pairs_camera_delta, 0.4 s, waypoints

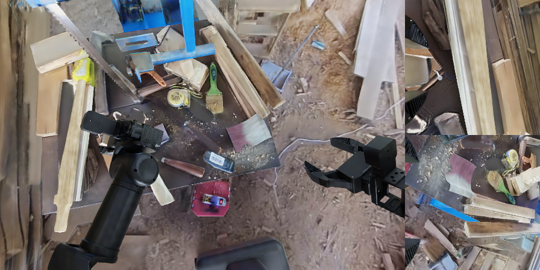R 306 43 612, -43 -35 83, 79 -59 16, 94. L -315 11 730, -70 6 71, 20 -94 27, 58. Camera 755, 0 -26 -96

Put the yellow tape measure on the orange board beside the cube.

R: position x=+1 y=+0 z=+0 rotation rx=+0.1 ry=+0.0 rz=+0.0 grip=+1 | L: position x=+50 y=-32 z=-43 rotation rx=+1.4 ry=+1.7 rz=+15.7 grip=+36
